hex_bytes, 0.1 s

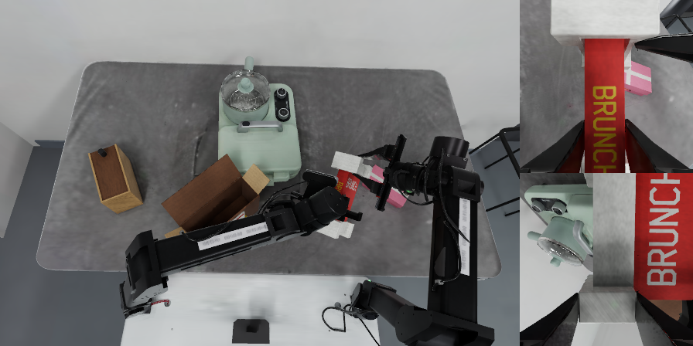R 264 666 301, -62 62 48, -29 38 -88, 41. L 220 721 243, 61 60 52, 79 -42 -45, 26. Camera 941, 4 92 39, 100 -4 0

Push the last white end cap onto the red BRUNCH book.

8067F57FB7FA8057FA5507FA804801800800800FFF
